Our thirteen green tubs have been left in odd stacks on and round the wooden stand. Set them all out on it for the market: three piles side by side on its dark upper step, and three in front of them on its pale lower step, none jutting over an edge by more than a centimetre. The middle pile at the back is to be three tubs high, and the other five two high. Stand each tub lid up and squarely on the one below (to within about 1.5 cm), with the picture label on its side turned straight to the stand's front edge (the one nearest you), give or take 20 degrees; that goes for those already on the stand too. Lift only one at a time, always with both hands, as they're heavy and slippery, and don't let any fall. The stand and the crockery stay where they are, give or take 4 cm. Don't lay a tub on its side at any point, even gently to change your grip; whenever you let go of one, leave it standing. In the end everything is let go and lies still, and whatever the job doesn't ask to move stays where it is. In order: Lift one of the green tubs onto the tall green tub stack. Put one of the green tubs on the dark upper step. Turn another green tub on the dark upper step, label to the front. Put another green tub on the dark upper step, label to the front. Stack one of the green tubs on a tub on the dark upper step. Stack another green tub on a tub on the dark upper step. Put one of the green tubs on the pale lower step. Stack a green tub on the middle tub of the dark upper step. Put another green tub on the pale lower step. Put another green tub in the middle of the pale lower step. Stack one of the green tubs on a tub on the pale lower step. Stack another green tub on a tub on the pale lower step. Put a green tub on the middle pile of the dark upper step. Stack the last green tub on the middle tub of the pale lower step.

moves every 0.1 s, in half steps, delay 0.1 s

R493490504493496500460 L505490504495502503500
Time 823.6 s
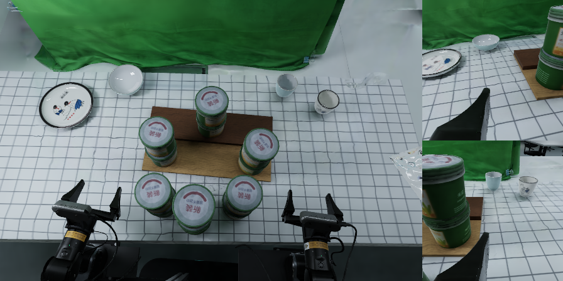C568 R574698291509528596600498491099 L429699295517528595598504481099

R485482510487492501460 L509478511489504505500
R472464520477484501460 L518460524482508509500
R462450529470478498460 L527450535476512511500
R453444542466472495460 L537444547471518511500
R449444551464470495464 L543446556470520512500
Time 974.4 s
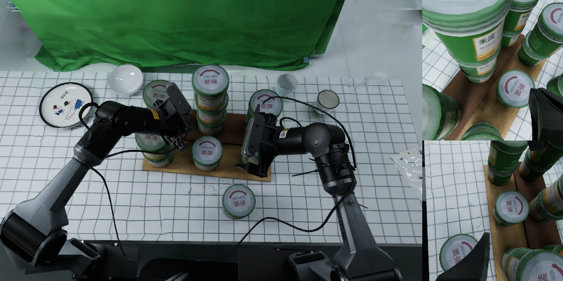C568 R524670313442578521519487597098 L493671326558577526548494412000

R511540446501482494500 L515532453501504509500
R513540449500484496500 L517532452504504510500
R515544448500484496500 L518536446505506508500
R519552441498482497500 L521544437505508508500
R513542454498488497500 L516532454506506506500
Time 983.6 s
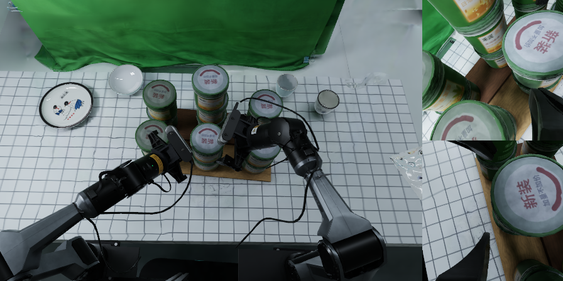C568 R515686322447584516533502594098 L486684319542571557556530422000

R507474496 L491482501
R505478497 L494486502
R503480498 L494486502
R503482501 L494486502
R503488501 L496488500
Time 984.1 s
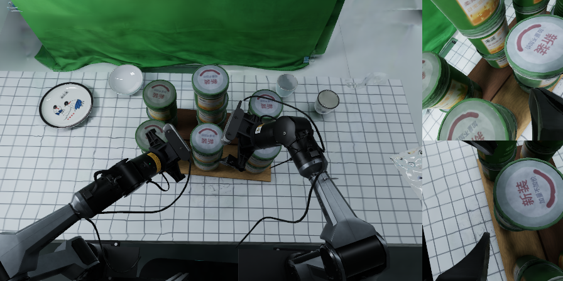C568 R516683321447583517532502595098 L485682318542571557556529422000

R503494501 L498490501
R500498500 L498496501
hold
hold
hold
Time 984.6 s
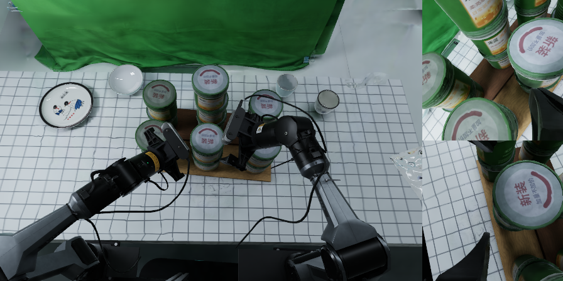C568 R517682321447583517533501595098 L485681319542570557556529423000

hold
R512496497506504498500 L486496497499496498540
R525492494511510498500 L471492495497492492540
R545488488517522497500 L448490493496484486540
R559488489521534499500 L433492488495480482540
R568488488520542502500 L428490487496476479540
R569490489520546506500 L429488488499476477538
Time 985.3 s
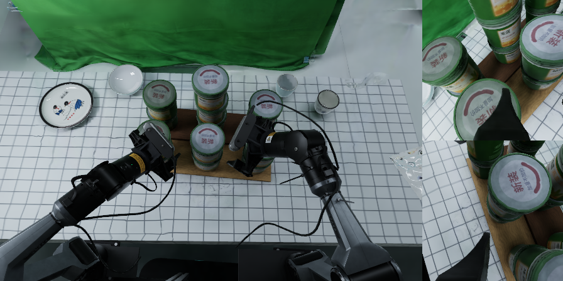C568 R524678318451582531543492590098 L476678317542568560565524428069

R567492490518546510500 L433490491501476476522
R566492489516548511500 L435492491501476476508
R565494490516548514500 L438492492503476479500
R562494489517548515500 L440492491504476481500
R561496492518546517500 L442494491505478482500
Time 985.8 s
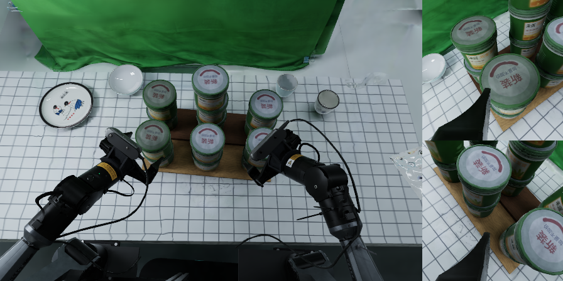C568 R538675314461573557572486568098 L460675315540560569581513443098

R560494490519546519500 L442494491505476482500
R560494490518544522500 L444496493505476482500
R559494489518544522500 L444496493508476483500
R556496491520540520500 L447496491509476485500
R550496492519536519500 L452496492509480487500
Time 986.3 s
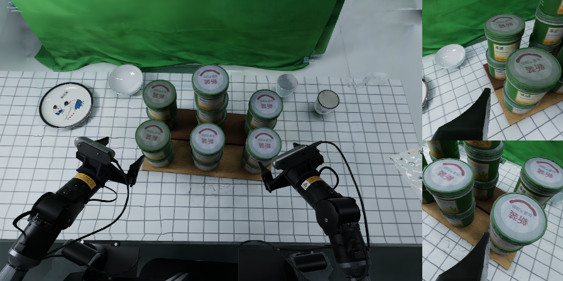C568 R550674310472560575591491541098 L448673313534552578591505458098

R540498496517528515500 L464498495508484490500
R533498496513524513500 L470498498507486493500
R528498496512520511500 L476500499506488494500
R527498497511518510500 L478500500506490494500
R525500498510516508500 L478500500505490497500
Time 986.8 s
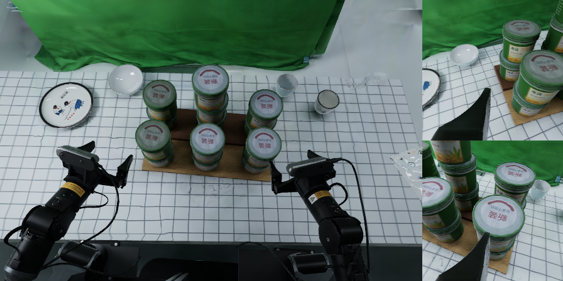C568 R556672308480550584597497525098 L441672311528546584595501468098

R519500500509512506500 L486500500505494497500
R519502500508512505500 L486502500503494498500
R519502500509512506500 L483502499505492497500
R519500500509510506500 L486502500505494497500
R513502501507508503500 L491502501
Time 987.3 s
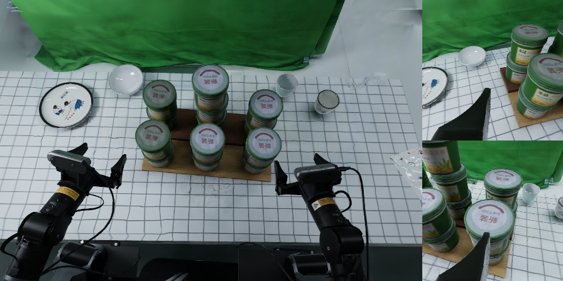C568 R560672307485545588599500517098 L438671310525543587596500473098

R506502501 L497502502
R502502503 L499504503
R502504503 L499504503
R500504504 L499504503
R500502504
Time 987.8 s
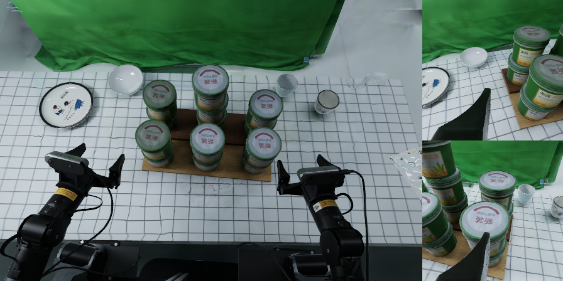C568 R560672307486544589599501515098 L437671310525542587596500473098

hold
hold
hold
hold
hold
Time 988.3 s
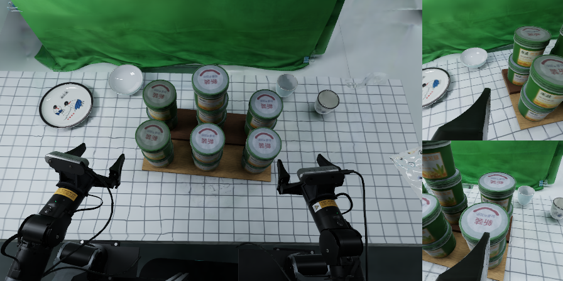C568 R560671307487542590599500515098 L437671311525542588596500473098

hold
hold
hold
hold
hold
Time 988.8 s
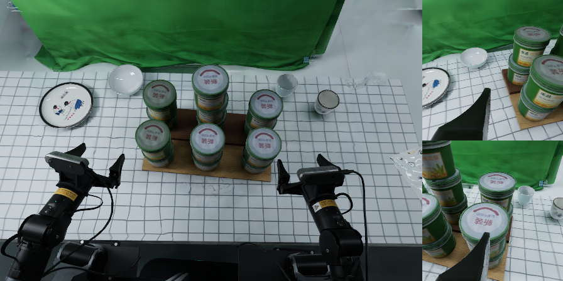C568 R560671307487542590599500515098 L437671311525542588596500473098

hold
hold
hold
hold
hold
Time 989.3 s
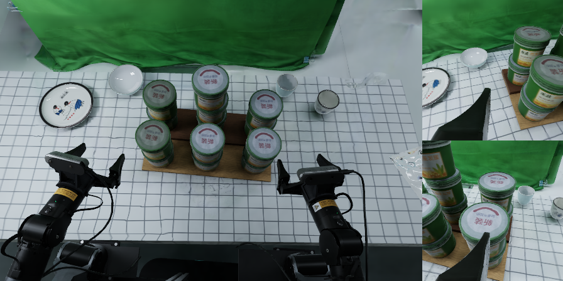C568 R560672307487543589599500515098 L437671311525542588596500473098

done
